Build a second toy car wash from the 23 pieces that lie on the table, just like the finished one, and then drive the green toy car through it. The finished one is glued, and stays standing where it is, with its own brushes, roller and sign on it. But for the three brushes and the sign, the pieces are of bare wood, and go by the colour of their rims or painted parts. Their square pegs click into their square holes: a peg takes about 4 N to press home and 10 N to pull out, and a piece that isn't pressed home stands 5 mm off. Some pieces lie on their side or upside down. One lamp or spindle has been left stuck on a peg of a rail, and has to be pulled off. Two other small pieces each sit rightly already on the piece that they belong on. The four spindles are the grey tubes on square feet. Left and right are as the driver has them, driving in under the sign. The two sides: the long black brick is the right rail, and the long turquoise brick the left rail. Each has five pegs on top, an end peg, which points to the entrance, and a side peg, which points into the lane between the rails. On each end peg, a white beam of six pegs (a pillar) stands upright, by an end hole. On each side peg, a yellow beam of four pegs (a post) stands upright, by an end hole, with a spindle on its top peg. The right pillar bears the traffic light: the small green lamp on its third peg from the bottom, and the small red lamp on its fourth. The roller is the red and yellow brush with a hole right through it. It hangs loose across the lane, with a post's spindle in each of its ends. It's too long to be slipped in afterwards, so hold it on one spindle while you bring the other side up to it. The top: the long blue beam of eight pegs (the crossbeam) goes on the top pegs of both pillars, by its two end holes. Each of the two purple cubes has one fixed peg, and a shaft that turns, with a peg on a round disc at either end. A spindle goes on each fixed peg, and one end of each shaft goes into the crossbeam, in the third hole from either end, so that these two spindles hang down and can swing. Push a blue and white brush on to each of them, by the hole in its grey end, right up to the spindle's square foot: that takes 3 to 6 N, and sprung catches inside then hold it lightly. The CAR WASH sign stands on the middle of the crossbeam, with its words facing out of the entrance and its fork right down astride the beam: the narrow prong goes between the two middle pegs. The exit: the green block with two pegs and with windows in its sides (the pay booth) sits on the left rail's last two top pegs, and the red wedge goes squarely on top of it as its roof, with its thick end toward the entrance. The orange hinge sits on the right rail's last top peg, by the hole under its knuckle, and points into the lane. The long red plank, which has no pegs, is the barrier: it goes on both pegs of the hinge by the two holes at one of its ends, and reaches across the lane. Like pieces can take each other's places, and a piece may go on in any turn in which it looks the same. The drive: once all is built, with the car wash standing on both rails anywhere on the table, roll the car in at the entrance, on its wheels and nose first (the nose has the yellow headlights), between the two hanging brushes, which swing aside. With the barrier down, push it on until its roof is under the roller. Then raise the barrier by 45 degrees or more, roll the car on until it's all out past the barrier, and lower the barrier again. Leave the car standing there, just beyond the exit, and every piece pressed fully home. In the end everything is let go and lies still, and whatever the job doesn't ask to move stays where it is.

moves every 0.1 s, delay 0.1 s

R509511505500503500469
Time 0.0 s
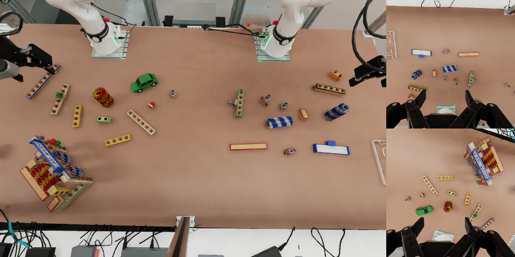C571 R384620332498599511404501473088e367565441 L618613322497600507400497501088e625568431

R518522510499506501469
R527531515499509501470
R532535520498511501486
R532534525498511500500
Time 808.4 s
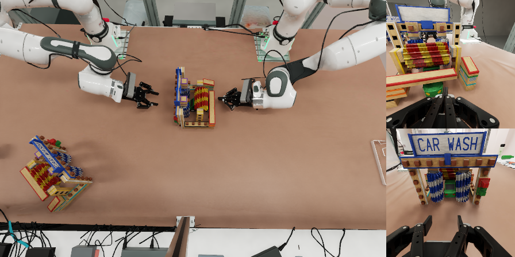C571 R453716364587550501500502400060e311626404 L534722370412541524526500597000e665615395

R494486494 L501501502
R495488494 L501501502
R497490493 L501501502
R498492493 L501501502
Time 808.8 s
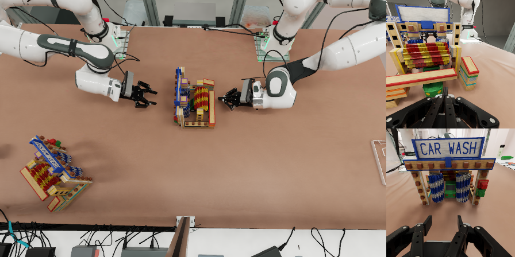C571 R452714365587550501500502400060e309625406 L534722370412541524526500597000e665615395

R500493493 L501501502
R500493493 L501501502
R500493493 L501501502
R500494493 L501501502
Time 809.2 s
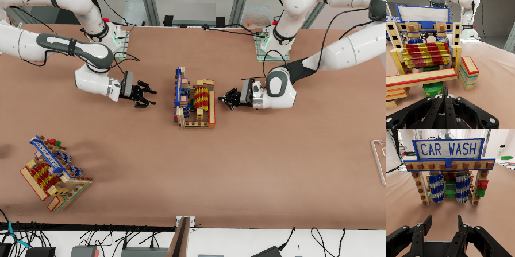C571 R452713364587550501500501400060e309624406 L534722370412542524526500597000e665615395

R500496494 L501501502
R500499496
R500500497
R500501498
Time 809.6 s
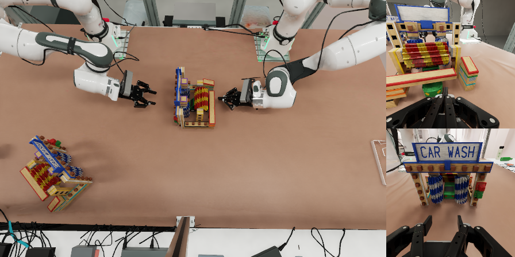C571 R451712363587550500500500400060e309624406 L534722370412542524526500596000e665615395

R500501498
R500501498
R500501498 L495504502
R500501498 L489509504
R501501498 L483512506
L477513507
L475512505
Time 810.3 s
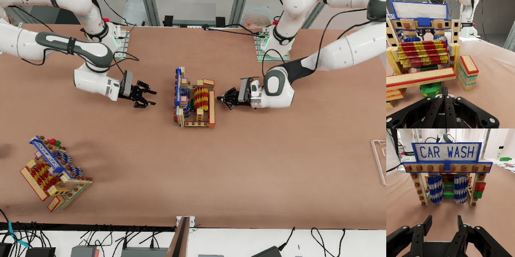C571 R451712363587550499499500400060e309624406 L531724372414544525528500596000e663616394

L475510503
L481505499501498503500
L486501495502498504500
L490497492502498504500
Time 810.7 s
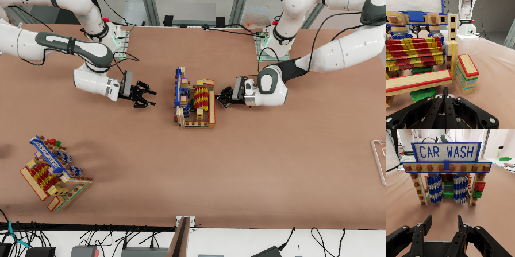C571 R451712363587550499499500400060e309624406 L527727375415545526529500596000e660618391

L492494491501498504500
L492490491501498504500
L492486492502498504500
L493478491502498504500
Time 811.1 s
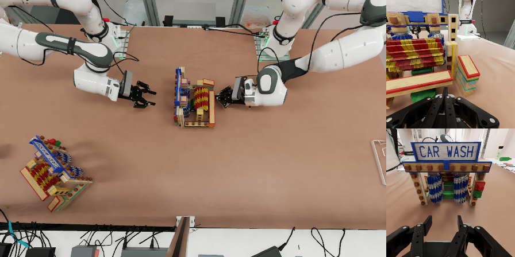C571 R451712363587550499499500400060e309624406 L526726375414545525529501596000e660618391

L495473490502498503500
L497463487502498503500
L499456486502499502500
L501450485
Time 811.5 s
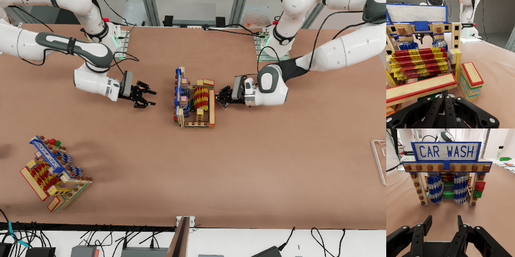C571 R451712363587550499499500400060e309624406 L524718371413543523527502596000e661615393

L502448484
L504451481
L504453478
L503458475
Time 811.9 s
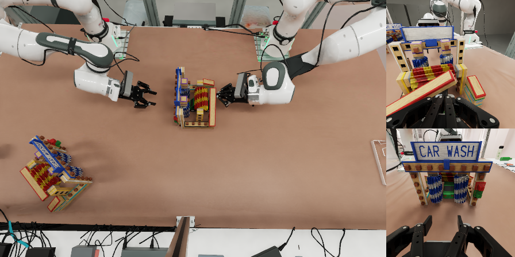C571 R452712363586550499500500400060e309624406 L524705366413543524527501596000e660606397

L502462471
L501468471
L500472471
L500476474
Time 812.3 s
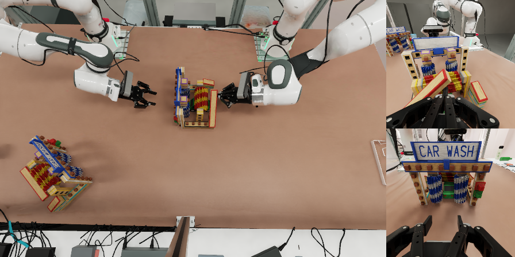C571 R452712363586550499499500400060e309624406 L525697360413544524527501596000e659600400

L500479476
L499483479
L499485482
L499487483
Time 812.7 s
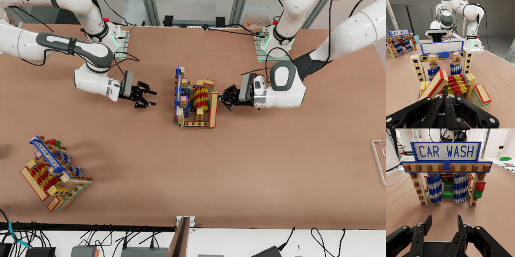C571 R452712363587550499499500400060e309624406 L525694356413543523526501596000e658598401

L500488484
L500490486
L501492488
L501494490
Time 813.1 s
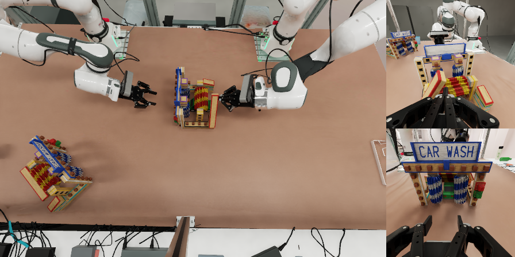C571 R452712363587550499499500400060e309624406 L524692354413542523526501597000e657598401

L501495492
L501495492
L501495492
L502496492
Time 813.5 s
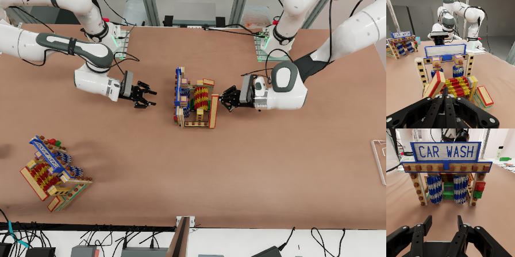C571 R452712363587550499499500400060e309624406 L524691353412542524526500596000e657598401

L502499494
L502501497
L501502500
L501502501
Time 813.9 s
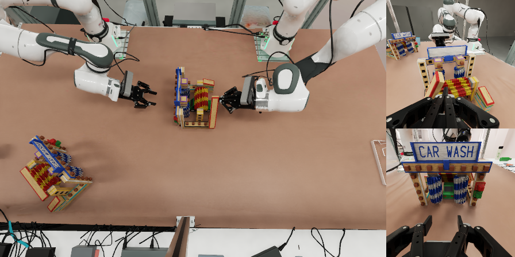C571 R452712363587550499499500400060e309624406 L525690351413542525527500596000e657598401

L500502501
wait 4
L500507512
L500514522
L500523533500496500500
L500531538499492500500
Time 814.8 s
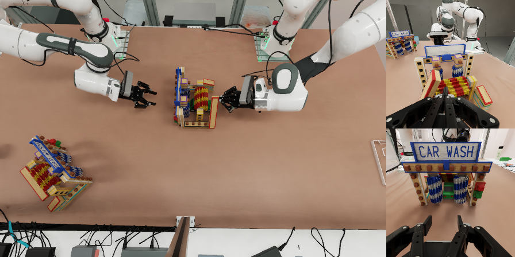C571 R452712363587550499499500400060e309624406 L525693355414544526528498596000e657599401

L499526533499491502500
L495525522499488504540
L492523509499486506540
L490521501499485506540
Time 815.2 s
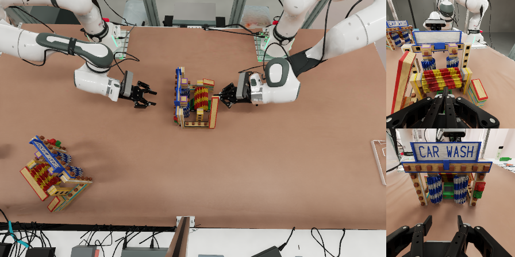C571 R452712363587550499499500400060e309624406 L525704362414548517519499598013e660603399

L488519500500486507540
L487515501500488507540
L488511501500490507536
L490508502500491506524
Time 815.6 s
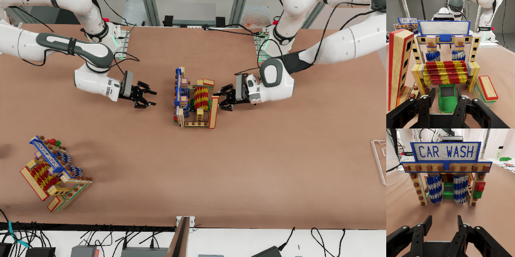C571 R452712363587550499499500400060e309624406 L524711361412546507508500600064e664615395

L492504503500493505511
L495503503500495504500
L497502504500496503500
L498503503500497502500
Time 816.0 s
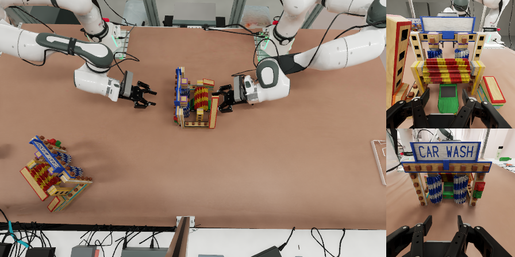C571 R452712363587550499499500400060e309624406 L522714361410544504504500600075e666624392

L499505502500497502500
L499505503500497502500
L499503502500498502500
L497501502499498503500
